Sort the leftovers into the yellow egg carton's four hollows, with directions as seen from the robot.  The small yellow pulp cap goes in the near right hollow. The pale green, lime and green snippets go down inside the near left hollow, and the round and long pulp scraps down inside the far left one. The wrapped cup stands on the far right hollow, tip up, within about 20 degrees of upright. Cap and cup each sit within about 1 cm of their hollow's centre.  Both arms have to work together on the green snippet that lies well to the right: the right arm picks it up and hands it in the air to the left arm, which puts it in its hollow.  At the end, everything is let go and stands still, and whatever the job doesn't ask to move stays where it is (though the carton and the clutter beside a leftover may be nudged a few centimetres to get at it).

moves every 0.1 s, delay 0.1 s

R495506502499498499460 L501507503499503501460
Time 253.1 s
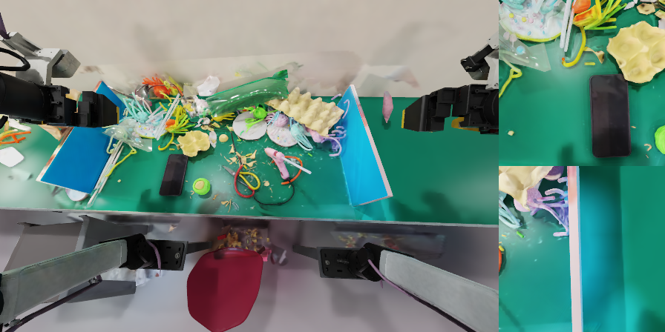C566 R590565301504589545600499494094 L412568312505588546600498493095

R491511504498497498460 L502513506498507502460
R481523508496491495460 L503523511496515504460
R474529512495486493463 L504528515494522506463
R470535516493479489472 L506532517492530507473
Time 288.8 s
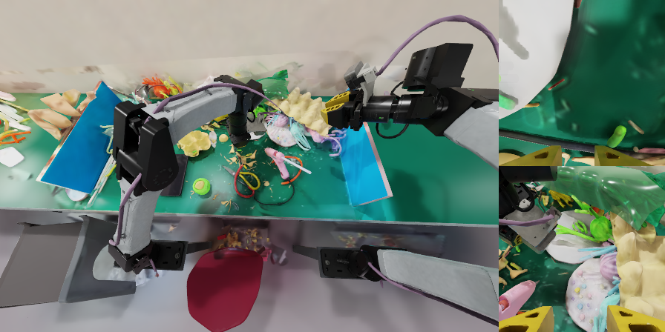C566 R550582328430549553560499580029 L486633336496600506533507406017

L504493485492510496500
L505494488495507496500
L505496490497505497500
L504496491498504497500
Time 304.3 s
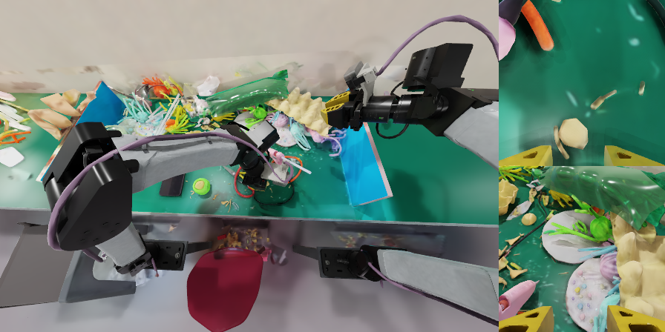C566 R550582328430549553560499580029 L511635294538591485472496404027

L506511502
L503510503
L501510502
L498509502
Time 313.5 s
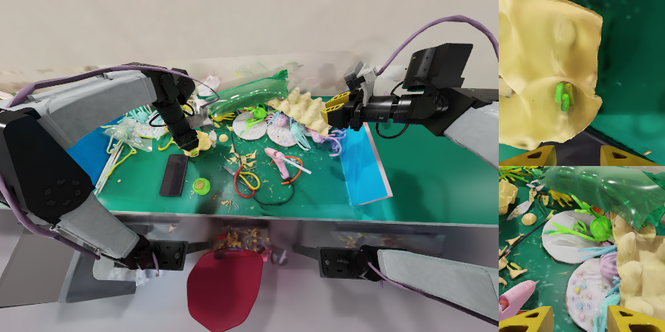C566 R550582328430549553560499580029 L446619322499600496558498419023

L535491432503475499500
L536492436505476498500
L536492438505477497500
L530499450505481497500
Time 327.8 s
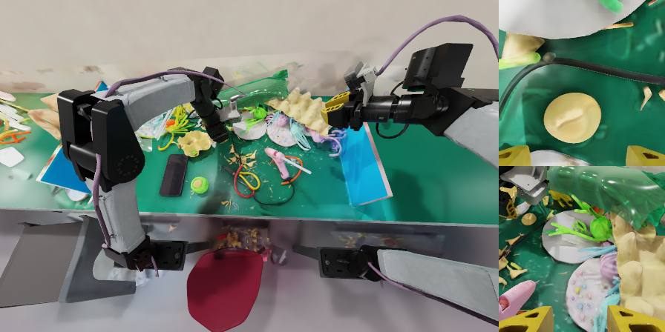C566 R550582328430549553560499580029 L469631344516598505542498409050

L506522507
L506524506
L506523505
L504520503
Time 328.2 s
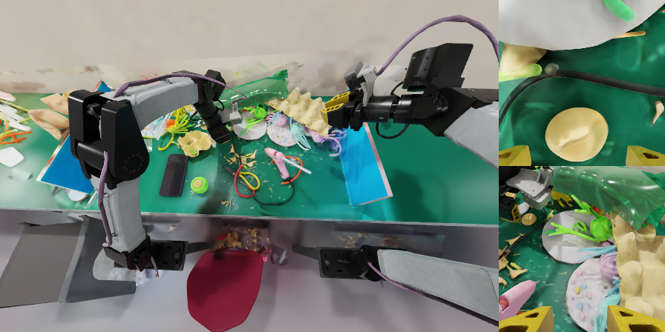C566 R550582328430549553560499580029 L470634345516599505542498409050

L502519502
L501518500
L500517498
L500516498
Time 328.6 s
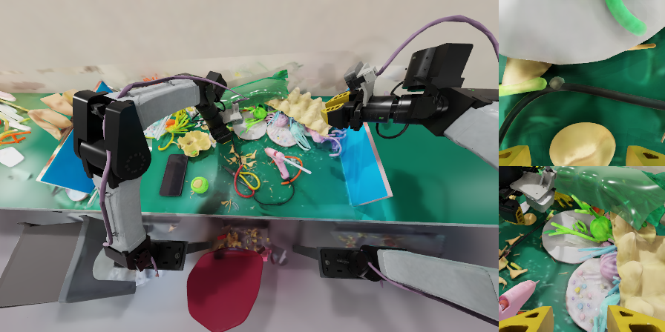C566 R550582328430549553560499580029 L470636347517598507542499409050

L499516497
L499515497
L499515496
L499513497
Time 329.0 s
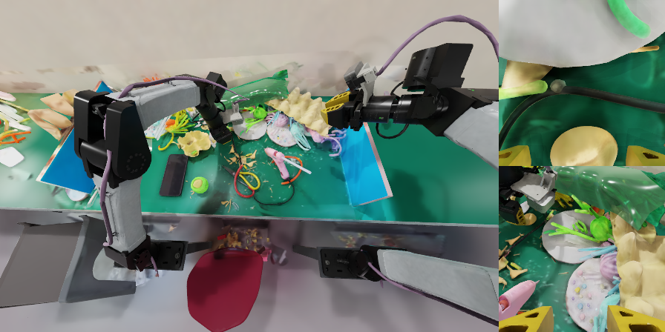C566 R550582328430549553560499580029 L470637347517598507542499409050

L500508498
L500504500
L500504500
L500503500500500501495
L501503500500500501495
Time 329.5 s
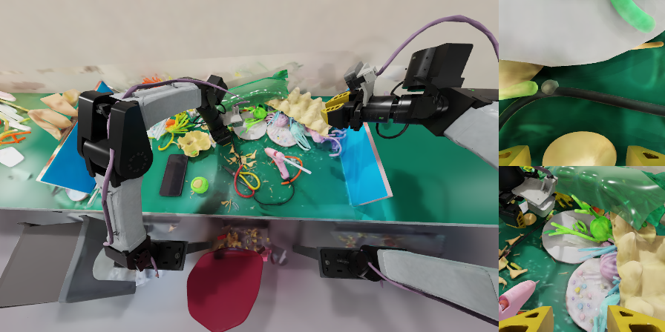C566 R550582328430549553560499580029 L470639346517598506542498409049

L500503499500500501491
L500503499499501501491
L500503498499501501491
L499503498499500501491
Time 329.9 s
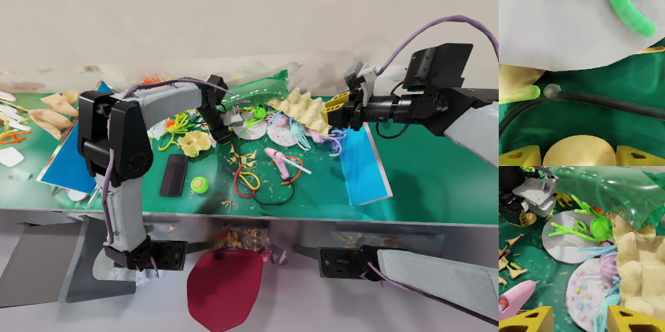C566 R550582328430549553560499580029 L470639347517598506542499409038

L499503498499500501491
L499503498499500501491
L499503498499500501495
L499503498499500501495
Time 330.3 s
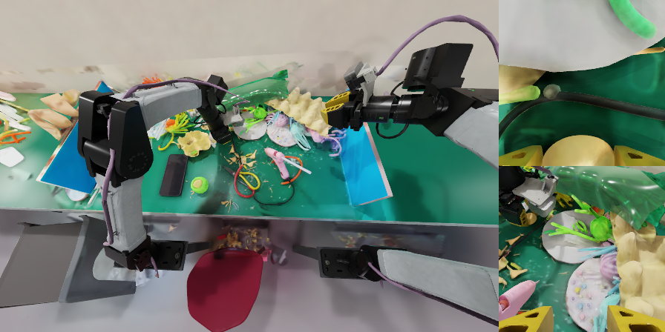C566 R550582328430549553560499580029 L471639347517598506542499409037

L497489498499500501495
L495476497499500501506
L495476497
L497477500
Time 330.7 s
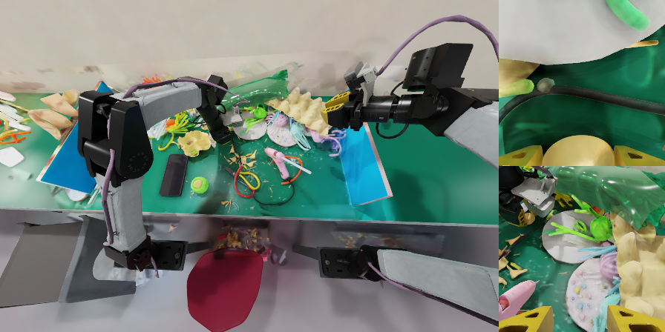C566 R550582328430549553560499580029 L470638345516599504542497409035

L498481503502500500506
L498482504503500499500
L499482506504500499500
L499482506504500499506
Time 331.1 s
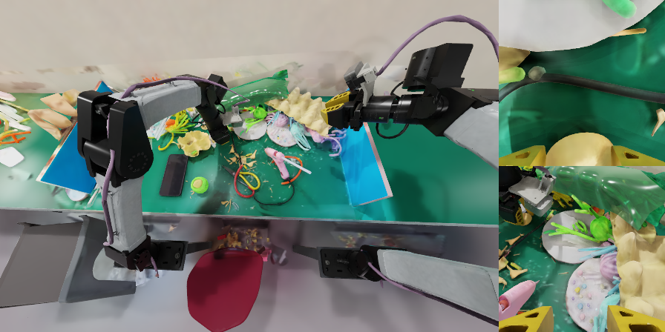C566 R550582328430549553560499580029 L469637344515599502542495409033

L499482506504500499500
L500484506504500499500
L500487504503501499500
L500489502
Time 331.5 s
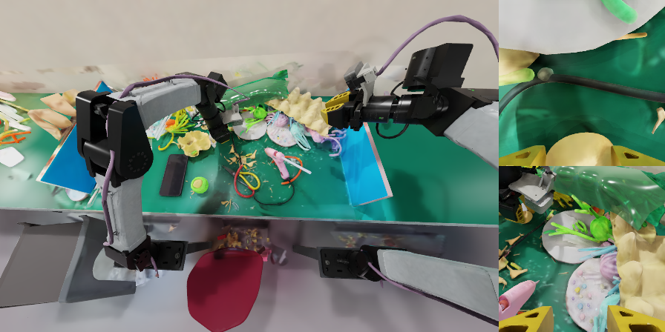C566 R550582328430549553560499580029 L470636345515599503542496409033

L500491502
L501494501
L501498501
hold
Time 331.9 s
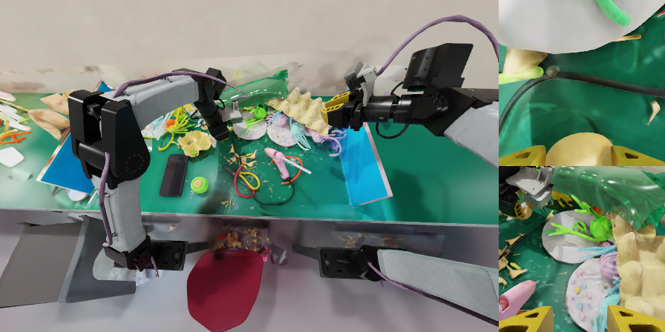C566 R550582328430549553560499580029 L470633346516599505541498409033

hold
L500502500
L500502499
L500502499
L500502499
L500502500
L500502500
L500502499
L500502500
L500502499
L500502499
L498494499
L497487499
L490478494500499500500
L484470491
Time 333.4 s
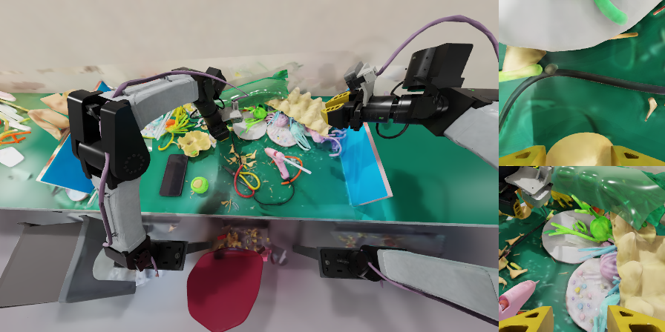C566 R550582328430549553560499580029 L470632345516599504541498409033

L471466481501492500500
L462467472500486500500
L462481470499486500500
L468492476499488500500
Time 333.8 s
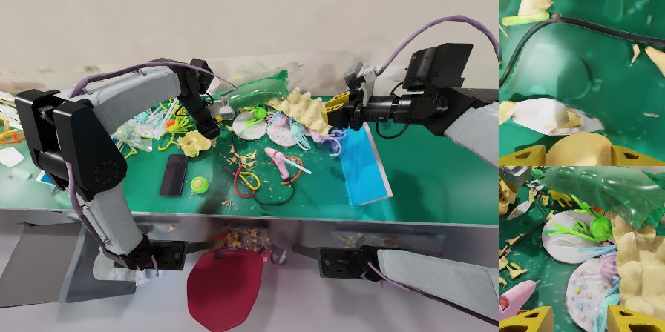C566 R550582328430549553560499580029 L461622340516598507547499411033

L479510486499493501500
L488522493500496501500
L495525500501497500500
L497523503502498500500
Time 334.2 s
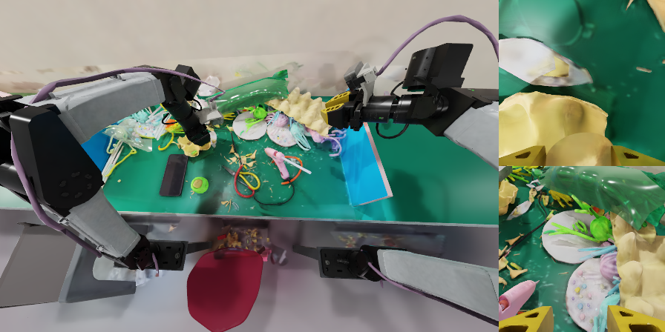C566 R550582328430549553560499580029 L455624333515599505552496415033

L498517506503498500500
L498515506503498500500
L498512504
L498509503
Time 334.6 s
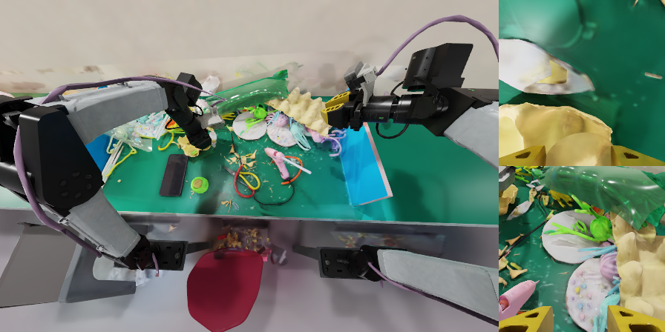C566 R550582328430549553560499580029 L455628334515599507552498415033

L497507503
L497507501
L497507500
L497507500
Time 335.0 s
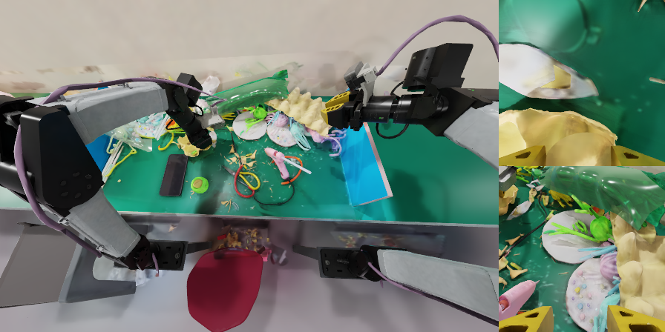C566 R550582328430549553560499580029 L455628334516598508552499415033

L497506500
L498505500
L498505500
L499504499
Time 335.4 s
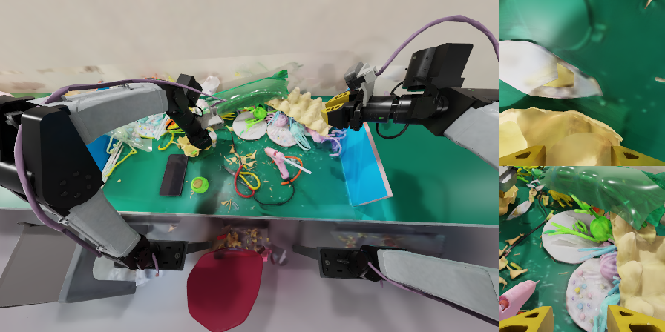C566 R550582328430549553560499580029 L454629335515598509553499415033

L500503499
L500503499
L500503499
L500503499
hold
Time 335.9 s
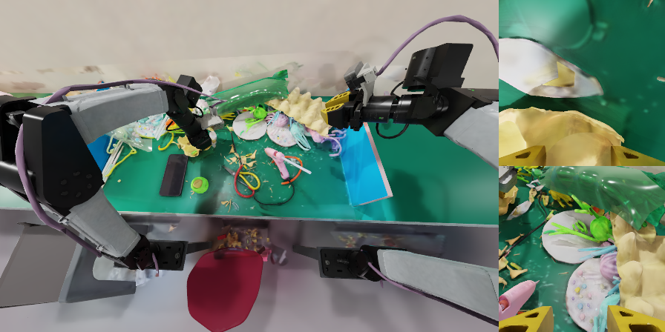C566 R550582328430549553560499580029 L454630334515599508554499416033

hold
hold
hold
L500500500500500500514
L500499500500500500509
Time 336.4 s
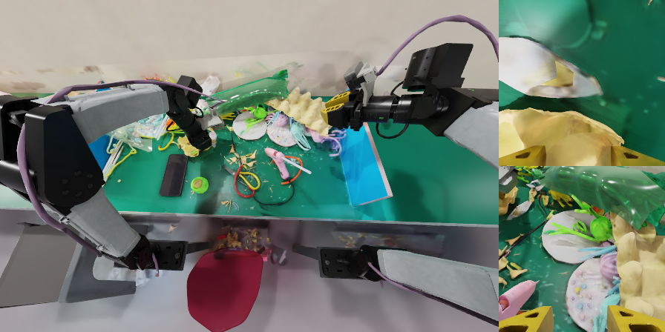C566 R550582328430549553560499580029 L454630334515599508554499416035

hold
hold
hold
hold
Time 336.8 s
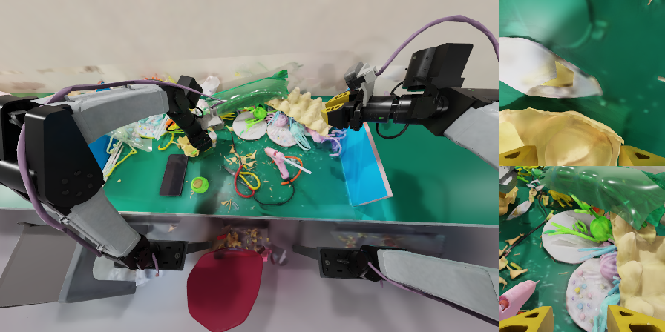C566 R550582328430549553560499580029 L454630334515599508554499416042

hold
L500492500
L500484500
L500468496
L501453494
L500453470499503502500
L499455446498506505500
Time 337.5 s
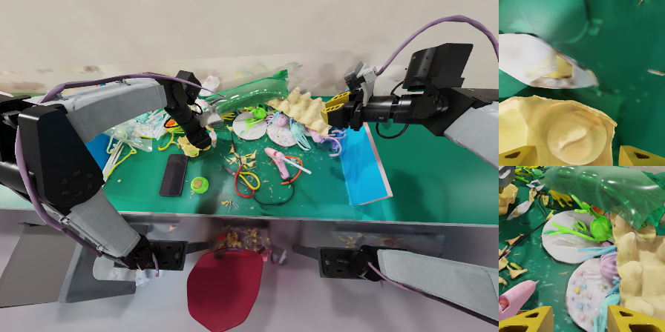C566 R550582328430549553560499580029 L454625334514599506554497416042

L497466425496509508500
L498478416494511511500
L496489421494509511500
L494494430495507510500
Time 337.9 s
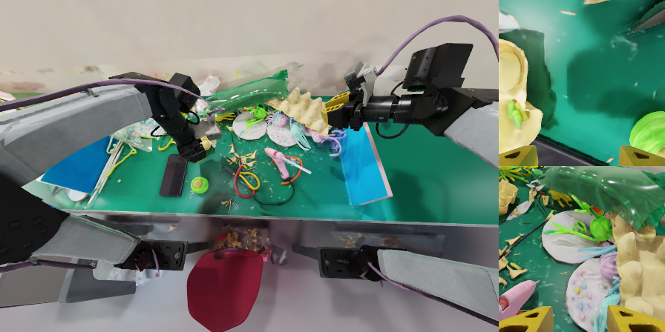C566 R550582328430549553560499580029 L454616313507600501545498411042

L494498447498503506500
L495501460500501503500
L496506477
L498510489
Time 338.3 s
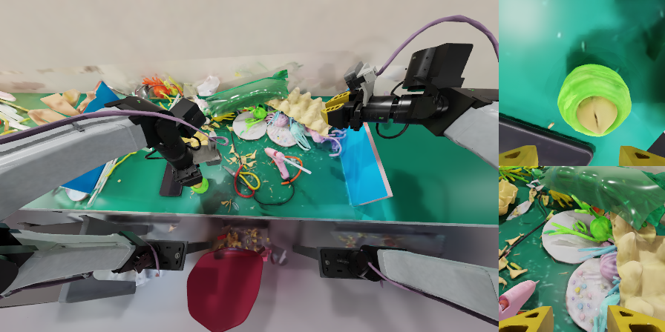C566 R550582328430549553560499580029 L452618295500600496541496409042

L501508499504499499500
L503506503504499499500
L503501503504500499500
L503498503504500499500
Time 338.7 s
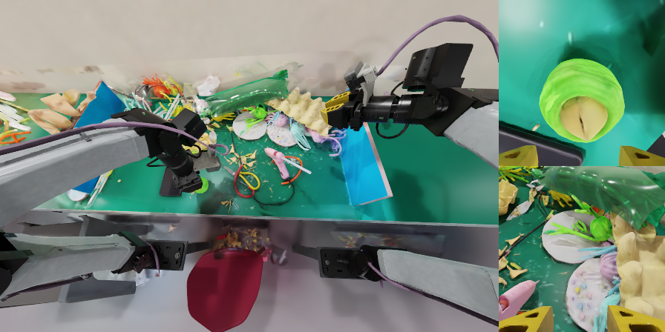C566 R550582328430549553560499580029 L451622294499600496542497409042

L502498501
L502497500
L501497499
L501497499
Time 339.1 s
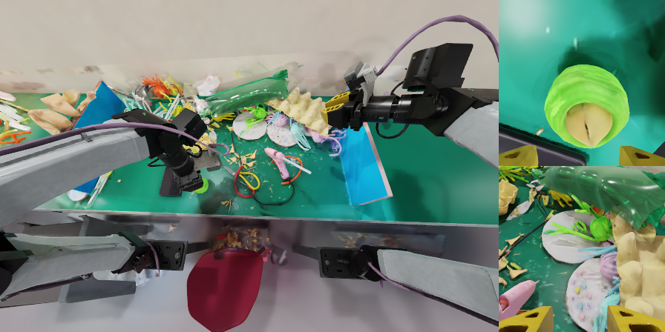C566 R550582328430549553560499580029 L452622294500600497542498409042

L501497499
L501496500
L501496500
L500498500
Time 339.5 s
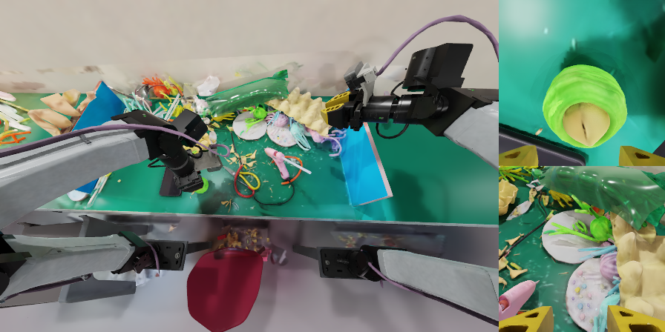C566 R550582328430549553560499580029 L452622294500600498542499409042

hold
hold
hold
L500500500500500500533
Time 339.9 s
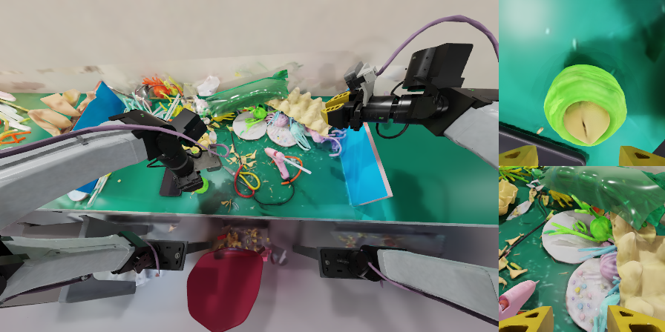C566 R550582328430549553560499580029 L452621294500600499542499409042

L500500500500500500533
L500500500500500500518
hold
hold
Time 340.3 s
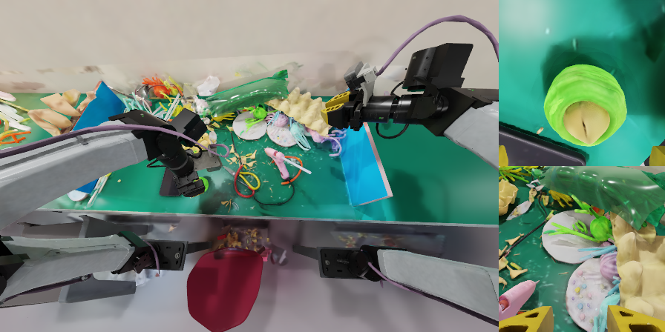C566 R550582328430549553560499580029 L452621294500600499542499409075

hold
L501507499
L502514498
L502523498
L503529500
L503528503
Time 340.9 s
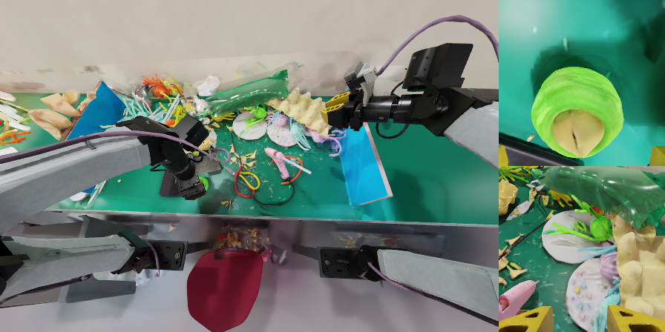C566 R550582328430549553560499580029 L452626292500600498542499409075

L504526504
L504520505
L503516505
L503511504
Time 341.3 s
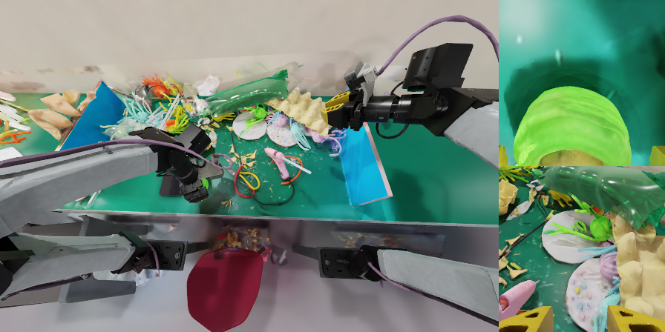C566 R550582328430549553560499580029 L452632292500600499542499409075

L502508502
L501506501
L500506500
L499506499
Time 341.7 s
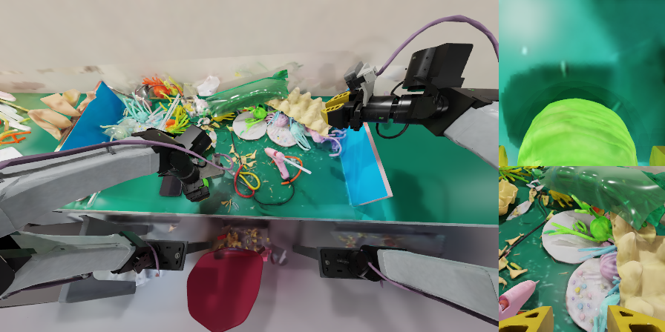C566 R550582328430549553560499580029 L453633293501600501542500409075

L499506499
L499505499
L500503499
hold
